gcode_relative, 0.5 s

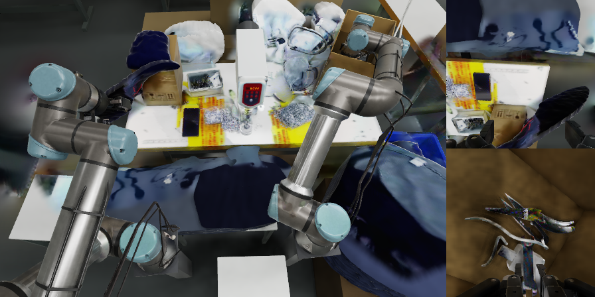R 694 -579 70, -26 16 -95, -96 -2 26, 21. L 372 359 423, 45 0 -89, 1 100 0, 88. Camera -178 48 1096, 48 -3 -87, -10 -100 -2

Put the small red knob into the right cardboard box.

T1 G91 G1 X1.3 Y-3.9 Z53.9 A-5.1 B-2.7 C-2.9 S34.8
